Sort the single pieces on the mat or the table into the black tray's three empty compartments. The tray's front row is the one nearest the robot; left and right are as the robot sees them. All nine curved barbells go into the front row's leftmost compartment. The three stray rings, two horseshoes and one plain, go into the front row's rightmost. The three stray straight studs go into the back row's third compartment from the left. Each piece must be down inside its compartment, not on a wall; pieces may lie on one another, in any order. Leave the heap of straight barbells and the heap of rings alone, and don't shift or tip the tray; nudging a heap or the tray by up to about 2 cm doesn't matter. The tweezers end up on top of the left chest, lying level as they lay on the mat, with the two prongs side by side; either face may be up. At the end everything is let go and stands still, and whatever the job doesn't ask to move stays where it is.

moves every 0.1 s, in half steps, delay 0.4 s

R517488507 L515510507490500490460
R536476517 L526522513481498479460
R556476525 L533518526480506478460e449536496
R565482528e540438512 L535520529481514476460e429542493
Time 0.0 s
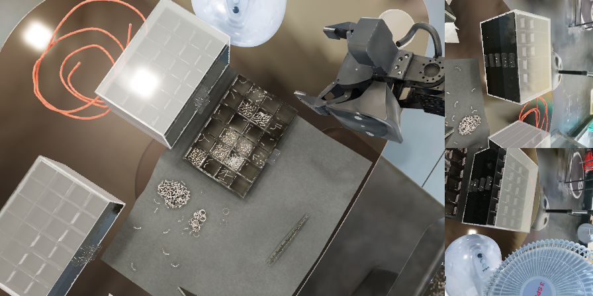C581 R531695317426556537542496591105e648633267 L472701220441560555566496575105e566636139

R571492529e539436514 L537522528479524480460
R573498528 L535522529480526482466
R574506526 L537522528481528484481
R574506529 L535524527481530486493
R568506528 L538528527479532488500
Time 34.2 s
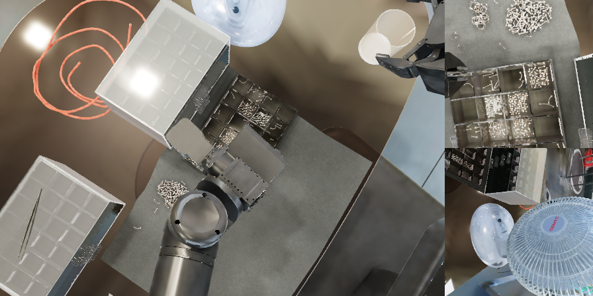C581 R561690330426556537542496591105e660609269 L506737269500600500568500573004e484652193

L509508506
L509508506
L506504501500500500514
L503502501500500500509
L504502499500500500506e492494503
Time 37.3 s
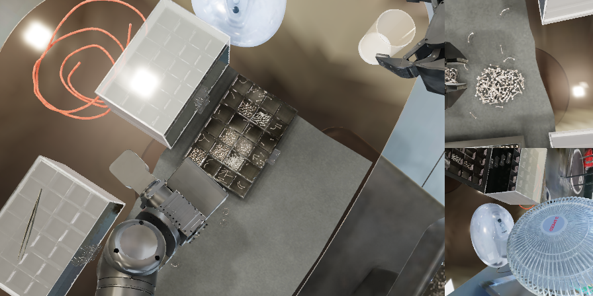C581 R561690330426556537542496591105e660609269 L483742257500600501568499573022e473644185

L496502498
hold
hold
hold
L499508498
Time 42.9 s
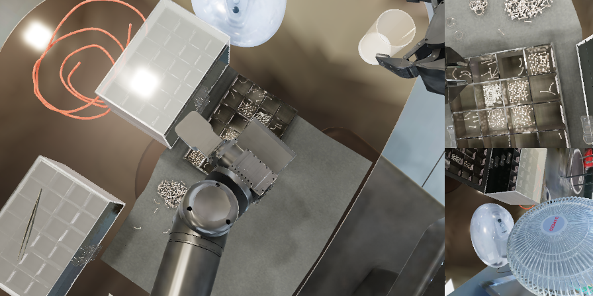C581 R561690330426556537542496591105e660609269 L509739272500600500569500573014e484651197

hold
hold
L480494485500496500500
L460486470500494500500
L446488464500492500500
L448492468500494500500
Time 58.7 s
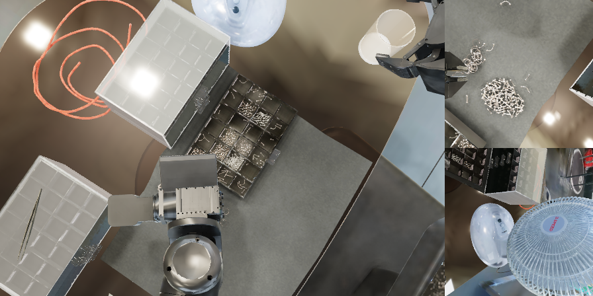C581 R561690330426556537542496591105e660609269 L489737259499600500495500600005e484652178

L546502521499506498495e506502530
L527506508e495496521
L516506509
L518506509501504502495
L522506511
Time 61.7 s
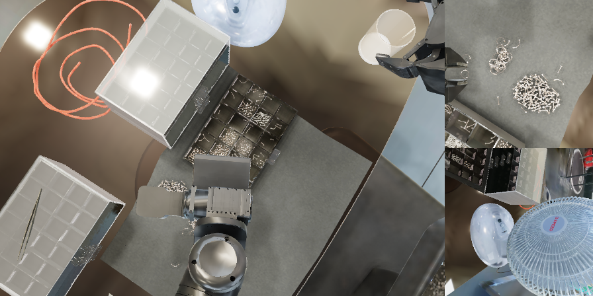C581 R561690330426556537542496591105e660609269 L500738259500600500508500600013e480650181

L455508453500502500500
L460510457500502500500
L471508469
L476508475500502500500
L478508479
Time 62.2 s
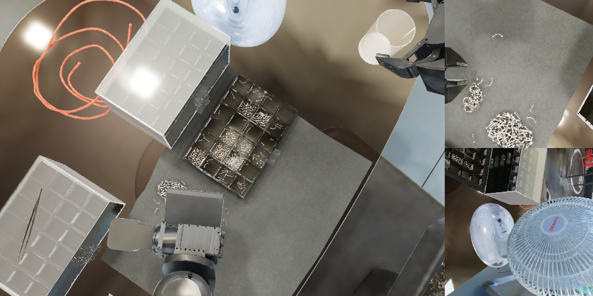C581 R561690330426556537542496591105e660609269 L488738244500600500511500599013e475644169

L478508479
L483508483
L485506486
L490504490
L490504490
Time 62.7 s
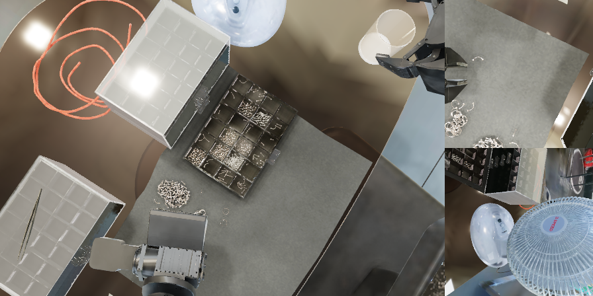C581 R561690330426556537542496591105e660609269 L482741237500600500513500599013e473640163

L490504490500502500500
L488506486
L489506488
L492504491
L495502496
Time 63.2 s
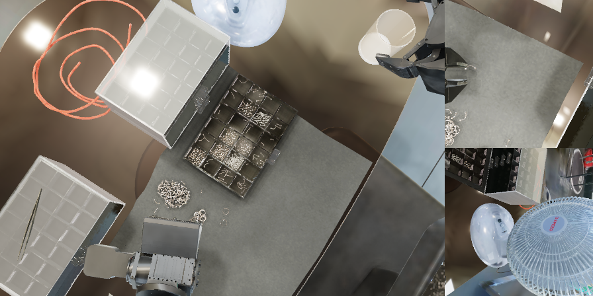C581 R561690330426556537542496591105e660609269 L480742235500600500514500599013e473639162

L496500498
hold
Le507504495
Le507506495
hold
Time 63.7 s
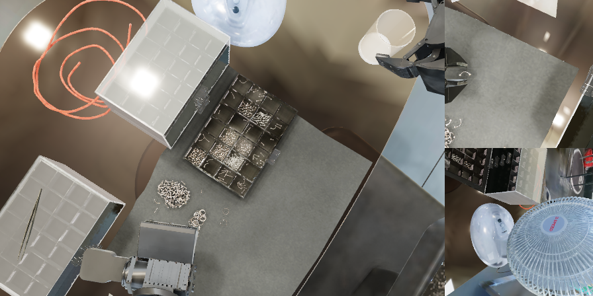C581 R561690330426556537542496591105e660609269 L478742233500600500514500599013e472639161

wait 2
L500508500
L500516500
L503518501
L503516501
L504512499
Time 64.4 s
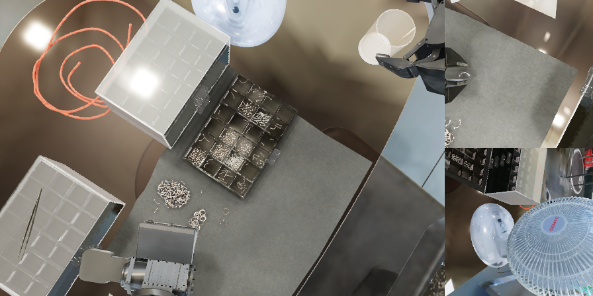C581 R561690330426556537542496591105e660609269 L478743233500600500514500599013e473639160

L504508499
L504504499500502500486
L504502499500502500486
L506502501500500500493
L506502501
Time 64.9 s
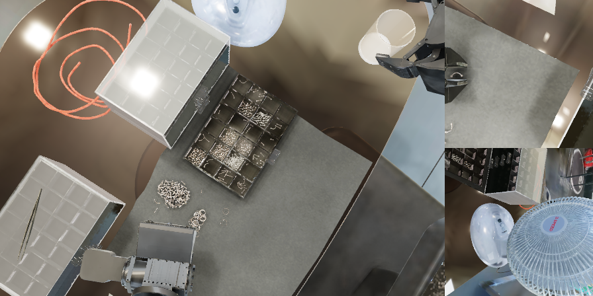C581 R561690330426556537542496591105e660609269 L477746233500600500514500599013e474640162

L506502501
L504500499
L504486499
L503474498
L499458503
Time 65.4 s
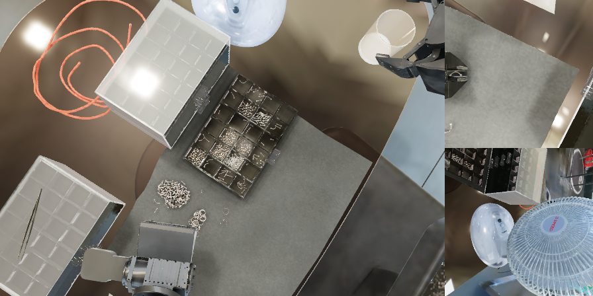C581 R561690330426556537542496591105e660609269 L477746233499600500514500599005e474640162

L496446505
L496462508
L497486507
L499496503
L499498503
hold
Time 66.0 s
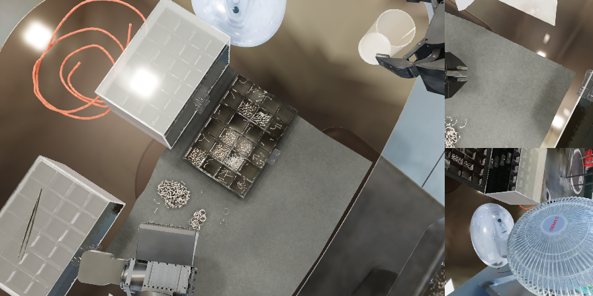C581 R561690330426556537542496591105e660609269 L478739232500600499514501599005e472638159

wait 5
L514498520500512500496
L531498537500522500496
L541500549500528500496
L543502548499532498496
L544502552500532500496
L541502552500532500496
L544502550500532500496
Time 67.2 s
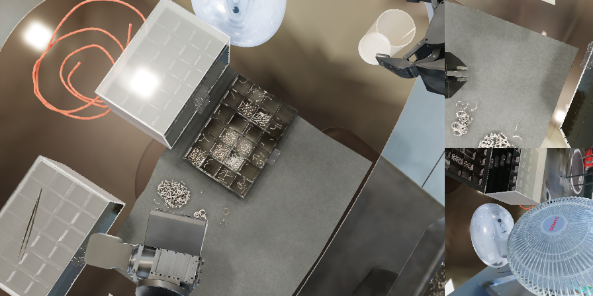C581 R561690330426556537542496591105e660609269 L481737237500600500521500598005e472639162

L540502550498532501496e513518557
L543502551498532501496e515518560
L544502552500530500496
L522502528498518501496
L519504524498516501496
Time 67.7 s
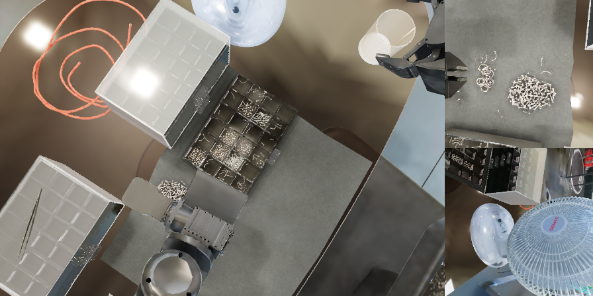C581 R561690330426556537542496591105e660609269 L494737252500600500551500586004e472643178

L521504527498520501496
L528502534500520500496
L511504516500510500496
L508506509500510500496
L511508512498512501496
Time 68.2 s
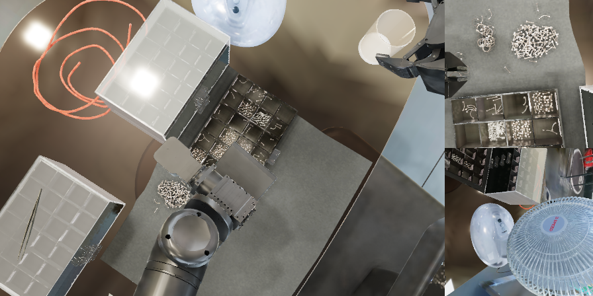C581 R561690330426556537542496591105e660609269 L503737263500600500568500574004e475645190

L513506515500510500496
L508506512500508500496
L506506508498508501496
L507504507498506501496
L506506505500506500496
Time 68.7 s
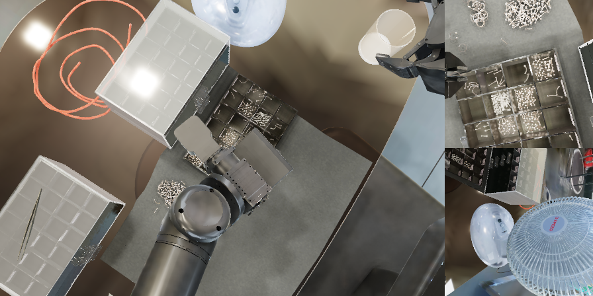C581 R561690330426556537542496591105e660609269 L507737268501600500575499566004e477645198

L506508505500506500496
L503508505
L501504502500502500514
L499502498501502502509
L499502498501502502506
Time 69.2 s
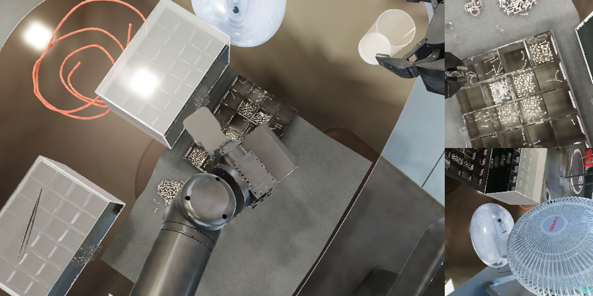C581 R561690330426556537542496591105e660609269 L509738271501600500579500561004e478645202

hold
hold
hold
hold
hold
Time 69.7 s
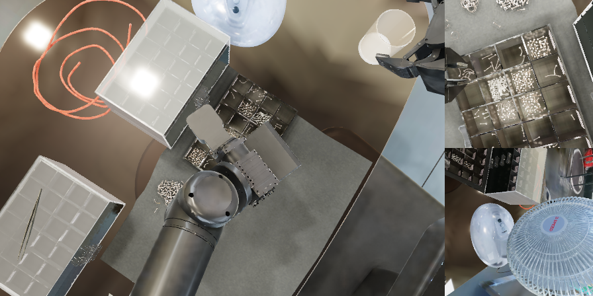C581 R561690330426556537542496591105e660609269 L510739271500600500580500560013e478645203

L481492496498516501500
L462486495498532501500
L447488498500538500500
L446496496500538500500
L446504496499536503500
L453506496499534503500
L468506496499524503500e498492511
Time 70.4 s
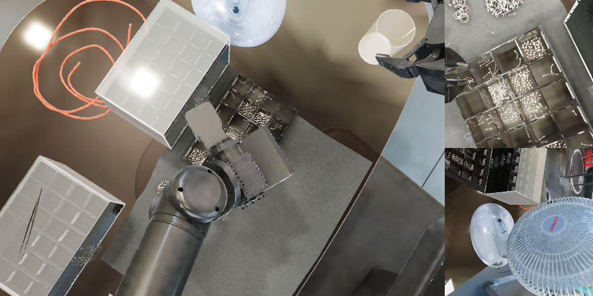C581 R561690330426556537542496591105e660609269 L506737270501600500588499547013e475641205

L475508495499518503500e503498508
L487512499499516498500
L486510500500514500500
L484508499500512500500
L488508496500512500500
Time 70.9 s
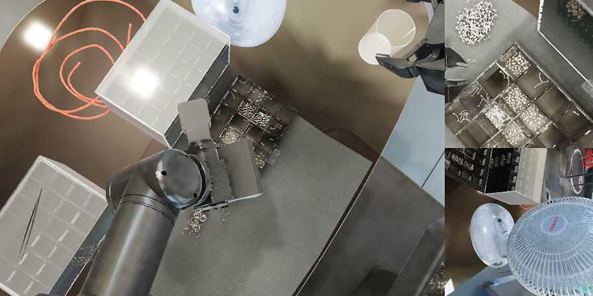C581 R561690330426556537542496591105e660609269 L495739269499600500598501520013e472635210

L489510498498510501500
L492510498498510501500
L493510500500510500500
L494506499500506500500e506510498
Le507510495
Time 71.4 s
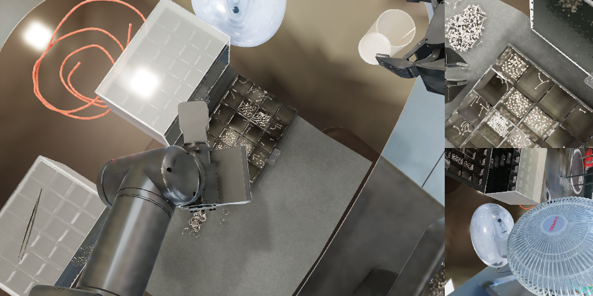C581 R561690330426556537542496591105e660609269 L492741269500600500600500510013e472633212

L506500501
hold
hold
L500508500
L499516498
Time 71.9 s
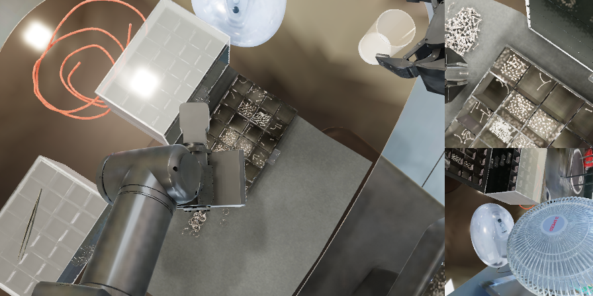C581 R561690330426556537542496591105e660609269 L490743268500600500600500503013e473634213

L499518498
L501516497
L500512500
L500508500
L502504499500500500487
L502502499500502500487e504508495
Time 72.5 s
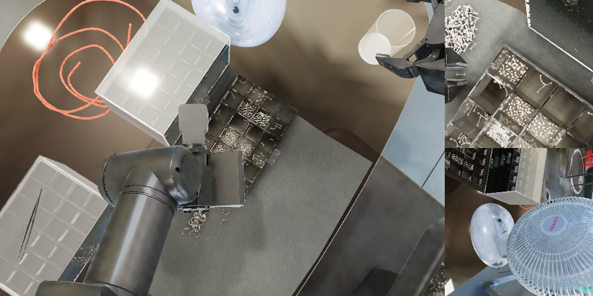C581 R561690330426556537542496591105e660609269 L490745268500600500600500504013e474635214

L502502499500502500494
L504502499
hold
hold
L502486499
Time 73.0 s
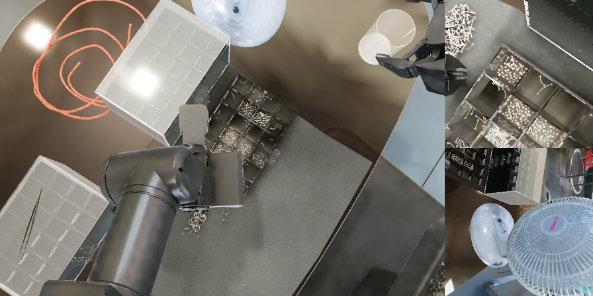C581 R561690330426556537542496591105e660609269 L490746269500600500600500503000e475636214

L502472499
L499456503
L497446507
L498464508
L498484508
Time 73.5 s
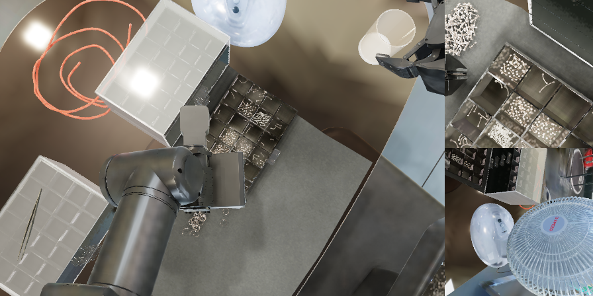C581 R561690330426556537542496591105e660609269 L490746268500600499600500503000e475636214

L498496504
L498496504e504506495
L496496505
L499498503
hold
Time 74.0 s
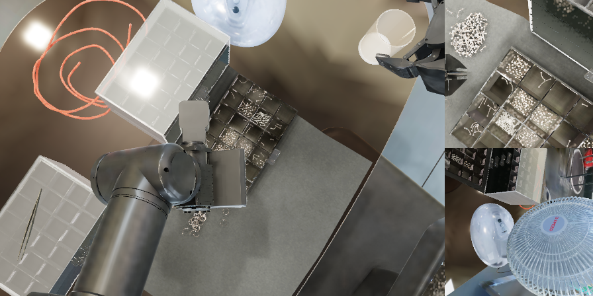C581 R561690330426556537542496591105e660609269 L491738268501600499600499503000e471634211

hold
hold
hold
hold
hold
L505500521506494501500
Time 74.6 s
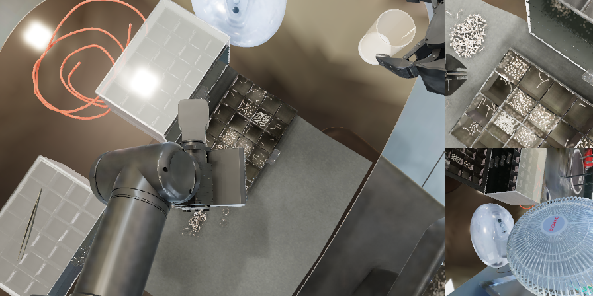C581 R561690330426556537542496591105e660609269 L490737268500600500600500503000e472634211

L510498542508490502500
L515496557513486501500
L517496563516484501500
L516498562514484500500
L519498562514484500500
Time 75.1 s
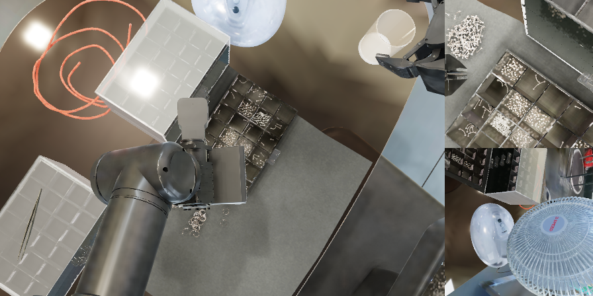C581 R561690330426556537542496591105e660609269 L490737271499600502600501505000e472635211

L509498538507490500500
L510500532507492500500
L507500539508492502500e521514510
L513500540508492502500e524516510
L510500522504494499500
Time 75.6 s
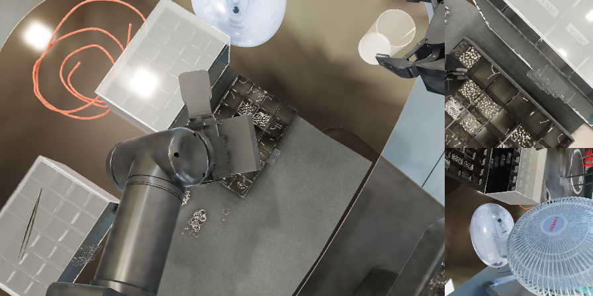C581 R561690330426556537542496591105e660609269 L494737286497599514598500518000e477638215

L504502517504494499500
L502504520504494499500
L505504521504496499500
L505504518504496499500
L505504514
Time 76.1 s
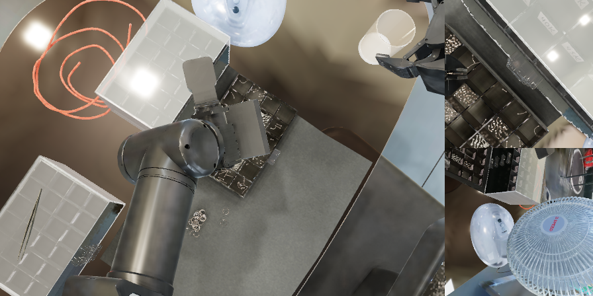C581 R561690330426556537542496591105e660609269 L496737293495598519597500524001e481640217

L505502511503498501500
L504502512503496501500
L504506512
L502504510
L501502504502498499514
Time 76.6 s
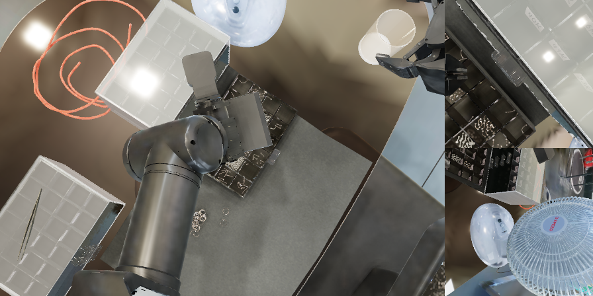C581 R561690330426556537542496591105e660609269 L497738297495597522596499527000e483640218

L501500502503498501509
L503500501500500500506
L504498502
hold
hold
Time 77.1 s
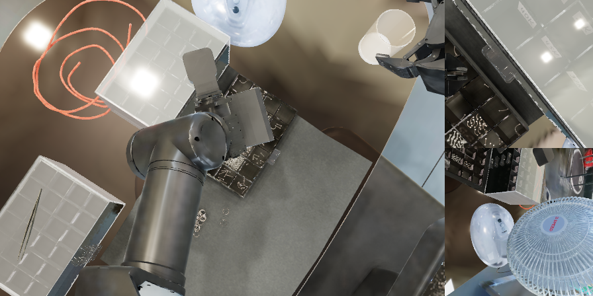C581 R561690330426556537542496591105e660609269 L497738299494597523596499529005e484641220

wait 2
L490492475498516501506
L482486449494530502506
L474490435491536504500
L479496434491536504500
L472502434491538504500
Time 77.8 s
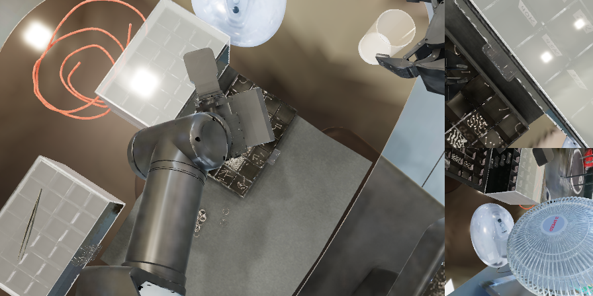C581 R561690330426556537542496591105e660609269 L497738298495597523596499527009e483640219

L465502439490538502500
L454502447491536504500
L445502453491536504500e473476485
L443504452491536504500e475476485
L446506454491536504500
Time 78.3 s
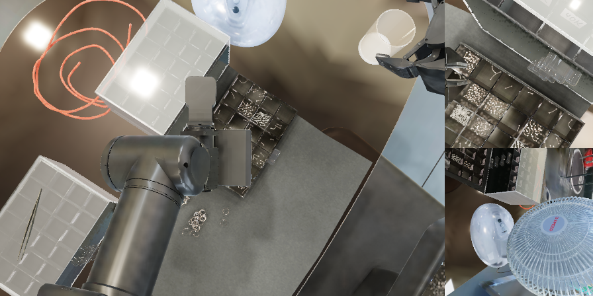C581 R561690330426556537542496591105e660609269 L491737283500599516600501496013e473635213

L450512452491536504500
L455514453491532504500
L468512464493522505500
L478510472495518503500
L482510474496516501500e495500486
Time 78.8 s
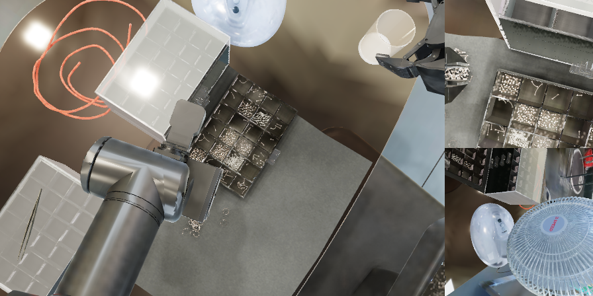C581 R561690330426556537542496591105e660609269 L478738271502600508593502464013e466627210

L482510474496514501500e495504486
L491510480497510499500
L495508486497510499500
L493506490498506501500
L492504491498506501500
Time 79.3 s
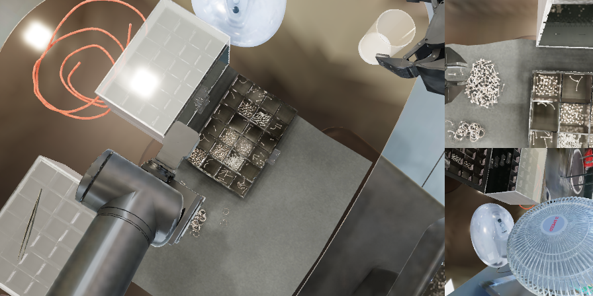C581 R561690330426556537542496591105e660609269 L471740264500600503585502448013e463624208

L492504488498508501500
L491506487498508501500
L494506487498506501500
L493504490e500508490
L497502495e502508492
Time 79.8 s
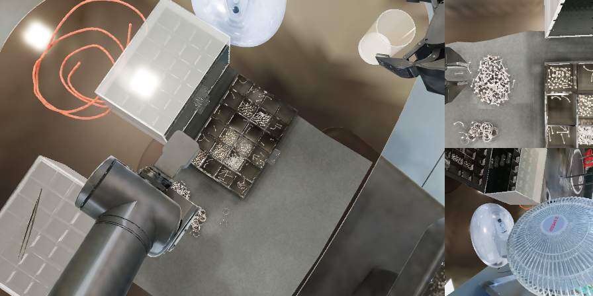C581 R561690330426556537542496591105e660609269 L469742260501600501581500441013e463623207

L503502498
L506502501
L504502499
hold
hold
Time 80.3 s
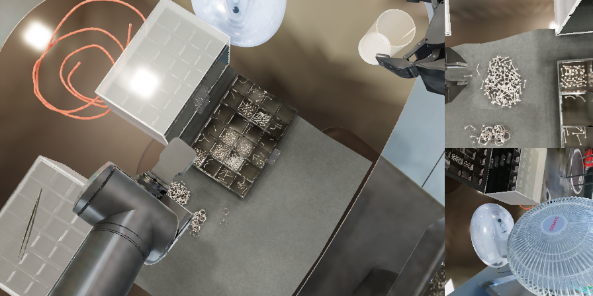C581 R561690330426556537542496591105e660609269 L467742258500600501579501439013e462623206

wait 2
L500508500500502500500
L500516500
L499518498
L499516496
L498510497
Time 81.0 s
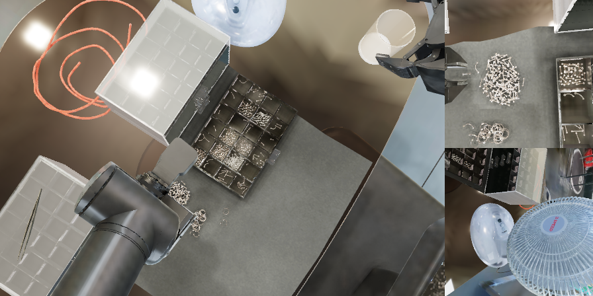C581 R561690330426556537542496591105e660609269 L467743258500600501579500439013e462624206

L499508498
L499504498498500501486
L499502498498500501486
L498502497498500501493
L498502497e502506492
